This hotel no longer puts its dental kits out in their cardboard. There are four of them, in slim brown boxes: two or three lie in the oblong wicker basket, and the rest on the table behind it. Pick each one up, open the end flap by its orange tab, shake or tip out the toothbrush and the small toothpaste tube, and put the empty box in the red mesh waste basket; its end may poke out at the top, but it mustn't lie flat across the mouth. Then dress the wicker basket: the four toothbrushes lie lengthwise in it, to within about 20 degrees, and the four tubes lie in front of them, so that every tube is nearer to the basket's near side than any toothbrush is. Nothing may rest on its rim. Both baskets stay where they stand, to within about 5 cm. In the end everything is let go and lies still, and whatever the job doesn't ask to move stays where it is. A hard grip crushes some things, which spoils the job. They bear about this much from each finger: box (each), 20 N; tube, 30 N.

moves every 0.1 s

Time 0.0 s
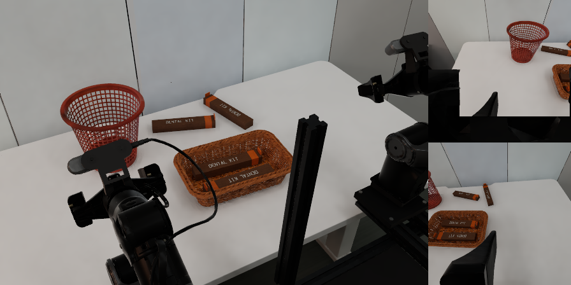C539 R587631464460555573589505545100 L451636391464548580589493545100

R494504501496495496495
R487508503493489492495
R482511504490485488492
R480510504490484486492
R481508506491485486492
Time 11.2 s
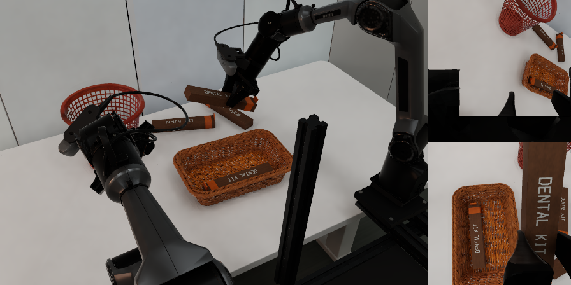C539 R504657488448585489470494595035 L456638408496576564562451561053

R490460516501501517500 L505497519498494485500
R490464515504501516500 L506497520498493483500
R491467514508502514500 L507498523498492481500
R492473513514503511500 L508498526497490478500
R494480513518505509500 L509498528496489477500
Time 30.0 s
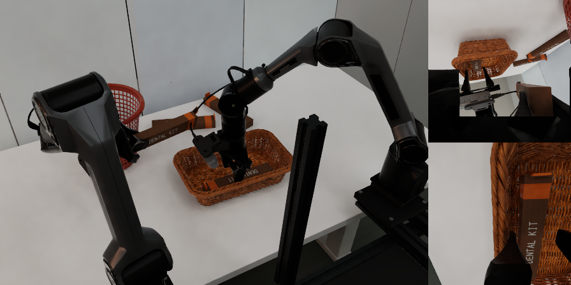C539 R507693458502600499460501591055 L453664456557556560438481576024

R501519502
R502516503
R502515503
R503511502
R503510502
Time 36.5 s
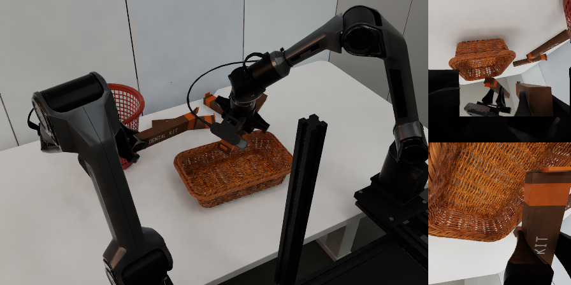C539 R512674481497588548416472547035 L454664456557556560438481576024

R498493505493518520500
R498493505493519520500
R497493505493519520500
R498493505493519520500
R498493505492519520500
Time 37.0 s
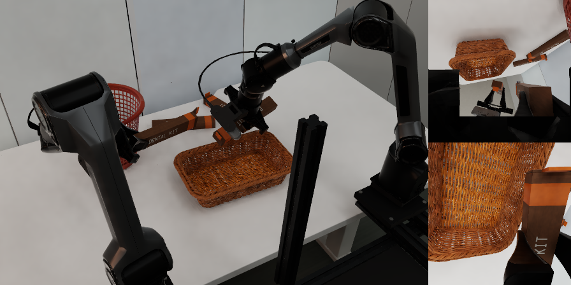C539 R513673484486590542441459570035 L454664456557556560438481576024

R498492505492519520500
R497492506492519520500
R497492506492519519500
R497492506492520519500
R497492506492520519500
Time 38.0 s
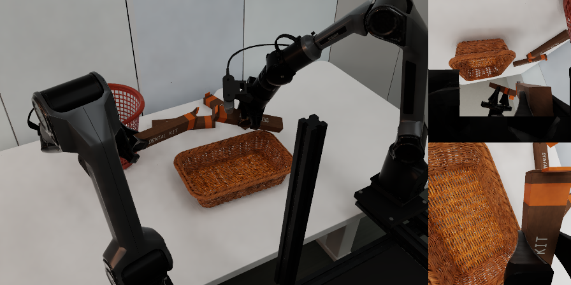C539 R513672488467588535500463593035 L454664456557556560438481576024

R497490506491520519500
R497490507491519519500
R497490507490519519500
R496490507490519519500
R497490507490519519500
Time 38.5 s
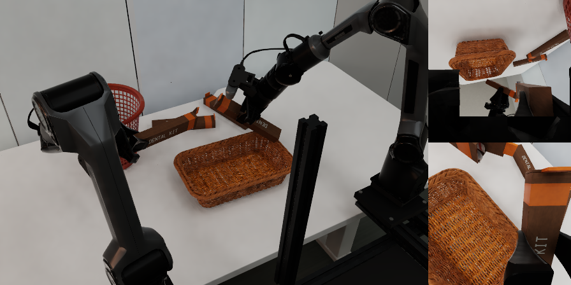C539 R513671491457584534530478593035 L454664456557556560438481576024

R497489507490519519500
R497489508490519519500
R497489508490519519500
R497489508490518518500 L512507493502505502500
R497489508491517517500 L523513486505511504500
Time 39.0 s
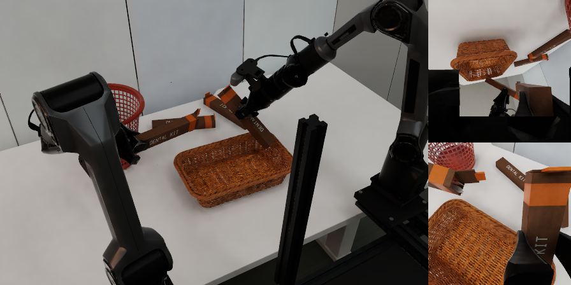C539 R514670494448578535557501582035 L455665454558556559440480578024

R497489506493513514500 L525514486505512505500
R497490506493513514500 L529514486506513505500
R497490506493512514500 L529514487506513505500
R498490506494511513500 L527515487506513505500
R498490506494510512500 L523514490505510506500
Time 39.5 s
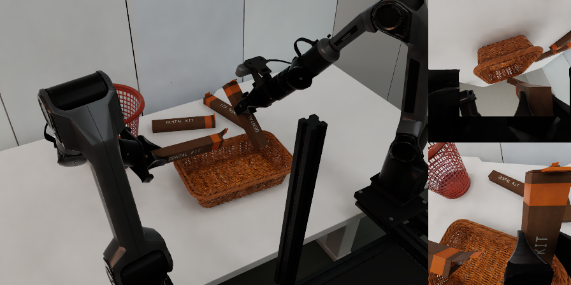C539 R514669496443573538570518569035 L466670448565556552458470586024

R498491505495509511500 L518514492503507507500
R497491504496508510500 L515513494501505507500
R497491504496507509500 L512511496500504506500
R497492504497506508500 L509508497500503505500
R498492503498504507500 L506505498500502503500
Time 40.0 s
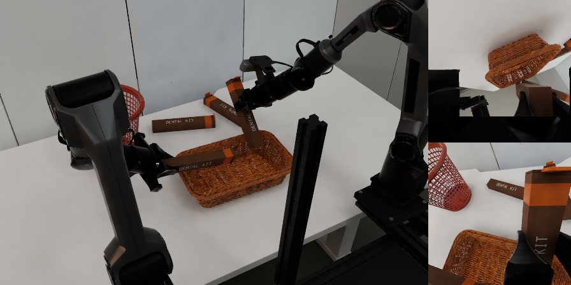C539 R514668497440570539574529561035 L472674445565560547467466588024

R498493503498505507500 L505504499499500505500
R498493503496506508500 L506505500498500508500
R498492504495508510500 L507506499497499510500
R498493505494509511500 L507507499496499510500
R498493504497506508500 L504506498496499507500
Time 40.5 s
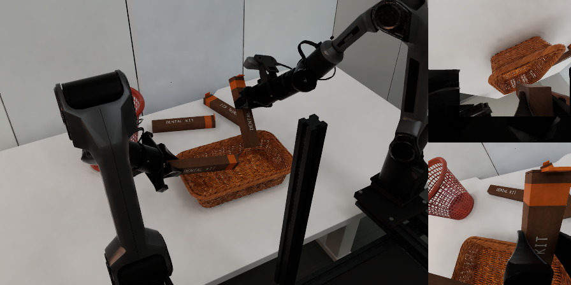C539 R514667498438567540576539553035 L475676445559567545471465589024

R498494502499503505500 L502505499497500504500
R498496501499502503500 L500503499
R498496501 L500502500
R498496501
R498496501
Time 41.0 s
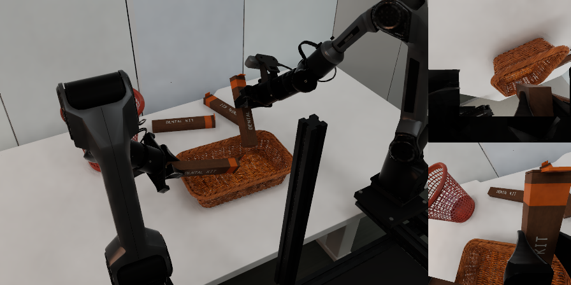C539 R514667498437566541576541551035 L475676444557569544472466590024

R498496501
R498496501
R499497501
R499497501
R499497501
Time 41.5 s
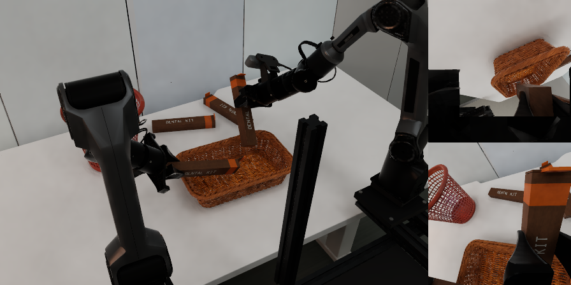C539 R514667498437566541576542550035 L475677444557570544472466590024

R499498501
R499498501
R499498501
R499498501
R499498501
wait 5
R501500502497505505500 L503497500499500506500
R501499504493510510500 L506494501498500511500
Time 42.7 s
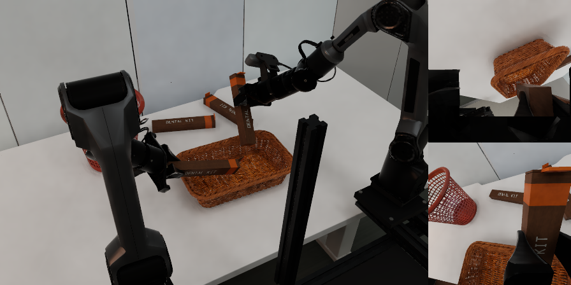C539 R513665499435564542575544549035 L476676444555572543474466590024

R502498506490514515500 L507490502497500515500
R504501506487515516500 L507489503497500516500
R505504505486515516500 L505489503497500515500
R505505505486515516500 L505489503497500514500
R505506505486515516500 L504490503498500513500
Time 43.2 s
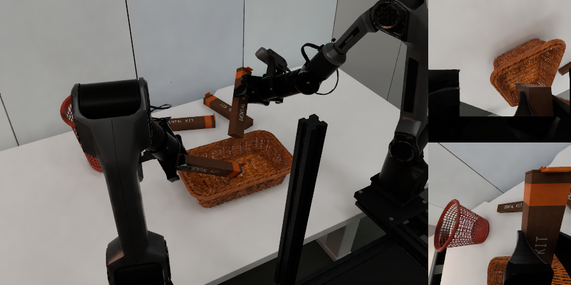C539 R513662502431555546571565528035 L479672445541582539482465592024

R505506505486515517500 L504490503498499513500
R505506506486515517500 L508491505499499511500
R505505506486514517500 L510491508500499509500
R505505506486514517500 L517493511500499506500
R505505506486513517500 L522495513501499504500
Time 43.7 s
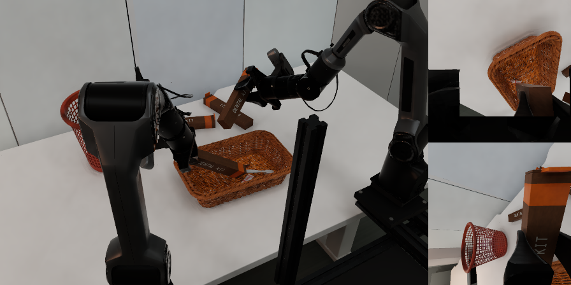C539 R513661506428545553553585501035 L485668447530588536488466593024

R505506505487512516500 L524498513
R506506504488511514500 L522501512
R505506503490509512500 L518502510
R505507501493506507500 L511503508
R504508501494505506500 L509503507
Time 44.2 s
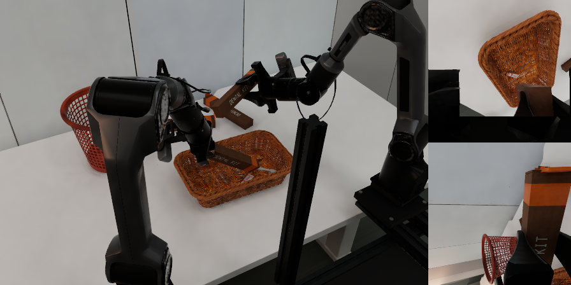C539 R514660508427537557535592485035 L493667451529589536488466593024

R505508501495504505500 L508503507
R505508501495504505500 L508502506
R505508500495504504500 L507503506
R505508500495504504500 L507503506
R505509500495504503500 L507503506
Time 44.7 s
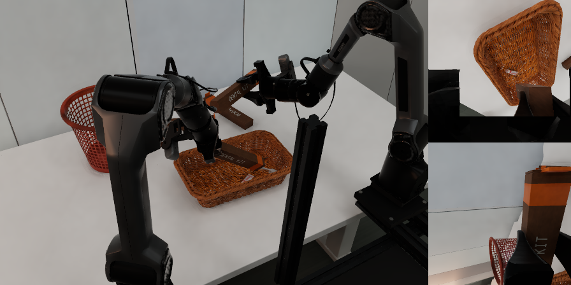C539 R514660509426533559527594480035 L497667452529589536488466593024

R504509499495504503500 L507502506
R504509498496503502500 L504502505
R503509498496502500500 L501503504
R503509497497501499500 L500503503
R503510497 L499503502
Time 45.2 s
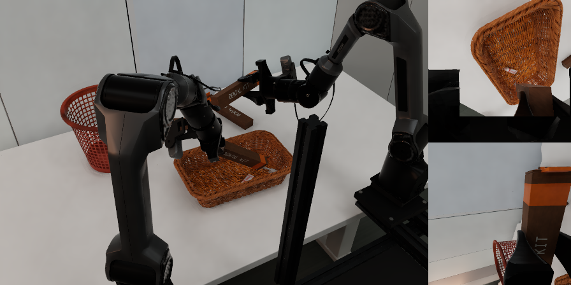C539 R515660510427532560523595477035 L499667453528589536488466593024

R503510497 L499503502
R502508497 L499503502
R502505497 L499503502
R501503498 L499502501
R500502499
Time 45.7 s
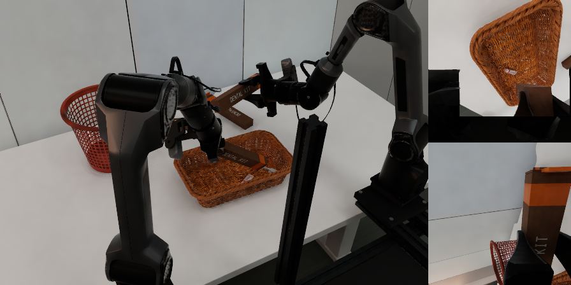C539 R516662509428534560524594475035 L498668454528589537488465593024

hold
hold
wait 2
L497505499500500494500
L493511497501499489500
L491515496502499486500
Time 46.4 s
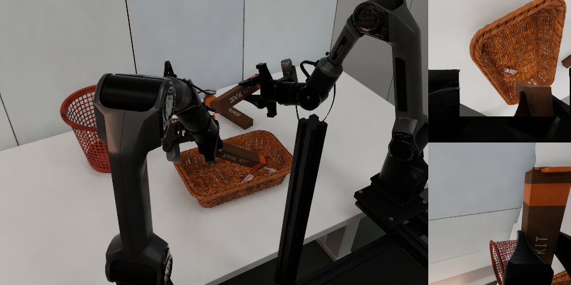C539 R516662509428535560524594475035 L497670453533586537486465593024

L491516496502498485500
L492515496502498486500
L492514496502498485500
L492514495502498484500
L492513494502498483500
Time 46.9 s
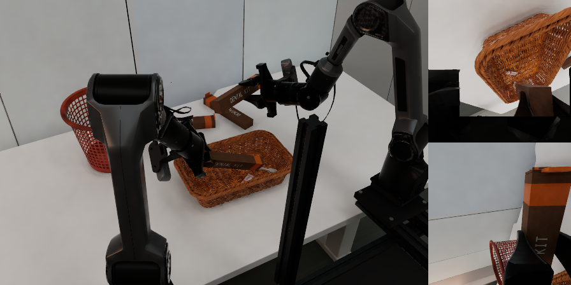C539 R516662509428535560524594475035 L492676452547578542476466591024

L493510493502498481500
L493507493501498479500
L492504500501498481500
L491501506501498484500
L489497520501499489500
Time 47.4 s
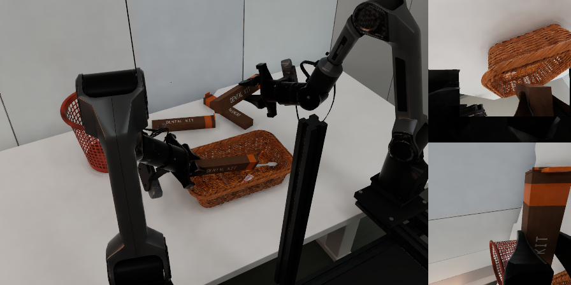C539 R516662509428535560524594475035 L487681452560567544465473590024

L487493532501499494500
L492491526501500496500
L492492525500500498500
L491493527
L495489526497500503500
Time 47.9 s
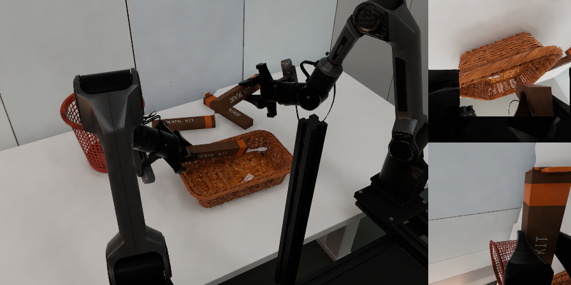C539 R516662509428535560524594475035 L481680464560566545464472589024

L500485520494500508500
L506482511492500513500
L509479506492500516500
L509477505493500517500
L509477504493499517500
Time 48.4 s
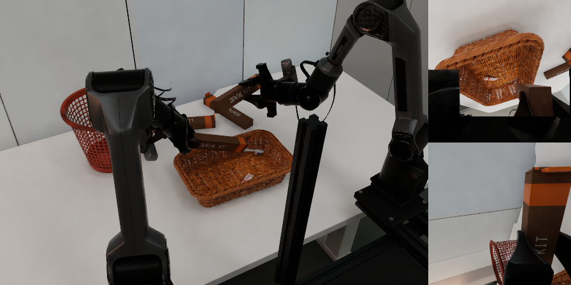C539 R516662509428535560524594475035 L483675469548579537470475592024

L506479503492499517500
L504479501492499517500
L491482495495500513500
L479487488497501509500
L469491483500502506500
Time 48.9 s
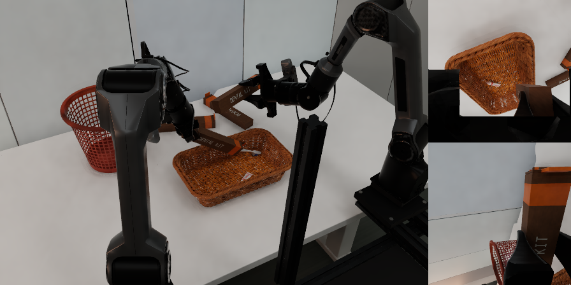C539 R516662509428535560524594475035 L482669469530591530475477594024

L462493480501502504500
L460495478501503503500
L459495478501503502500
L460494478502503502500
L462493478502503501500
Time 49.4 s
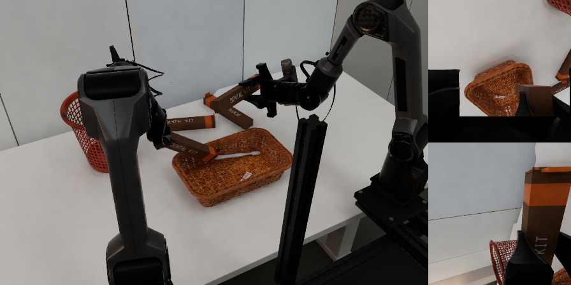C539 R516662509428535560524594475035 L465668462526591531479474594024

L470484481502502502500
L478475483502502502500
L486463485502501503500
L491456485502500505500
L493452486501500505500
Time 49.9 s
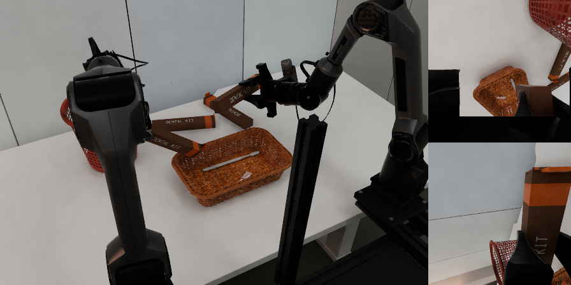C539 R516662509428535560524594475035 L457659457522591534482469593024

L493451486501499505500
L496466489500499503500
L498481492
L500492495
L501495496
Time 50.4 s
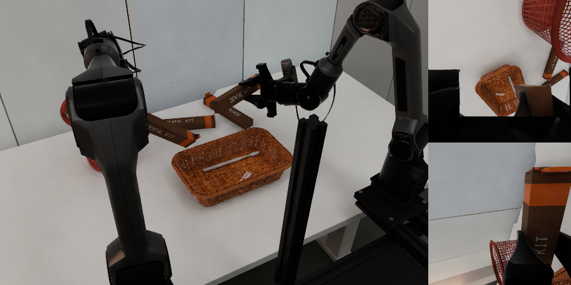C539 R516662509428535560524594475035 L455648455518592535482468593024

L501495496
L501495496
L501495497
L501497499
hold
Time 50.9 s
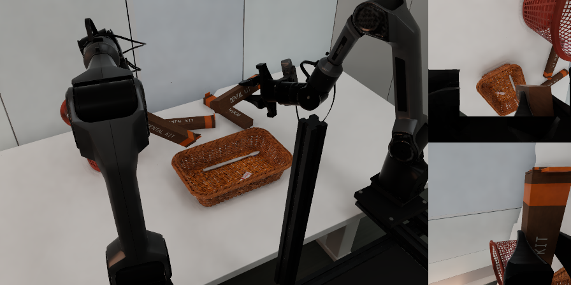C539 R516662509428535560524594475035 L455647454518592535482469593024

hold
hold
L494490502504505506500
L487480504508509512500
L483472506511513516500
L480469508513514518500
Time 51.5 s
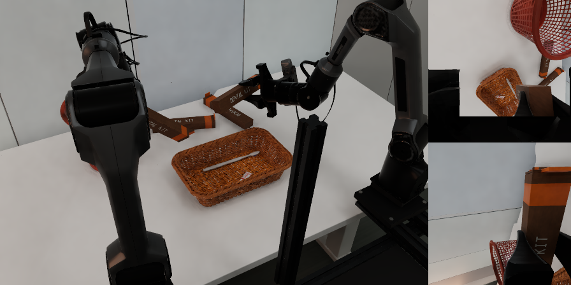C539 R516662509428535560524594475035 L452641455511591540494460592024

L480469510513515518500
L479469511514514518500
L479468511514514518500
L478468511514514519500
L477467511514514519500
